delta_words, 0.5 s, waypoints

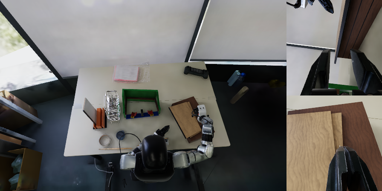R 360 1065 455, -17 63 76, 98 2 21, 0. L 160 1099 346, 80 -4 60, 10 99 -7, 29. Camera 1175, -2 87 49, 100 2 0

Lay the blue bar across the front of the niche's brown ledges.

R right 0 L right 33 down 8 near 8 tipaway 3 cw 5 tipleft 6 open 1
